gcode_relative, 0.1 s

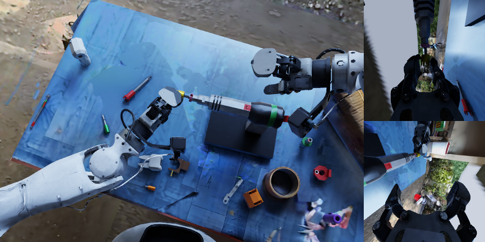R 542 -128 280, -1 90 -45, 0 45 90, 119. L 524 54 148, 84 -54 7, 7 -3 -100, 21. Camera 232 -15 857, 30 5 -95, 17 -98 0

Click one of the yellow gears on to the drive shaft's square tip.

T1 G91 G1 X0.0 Y0.0 Z0.0 A0.0 B0.0 C0.0 S120.2
T2 G91 G1 X-0.5 Y-3.0 Z-0.1 A0.0 B0.0 C0.0 S0.0
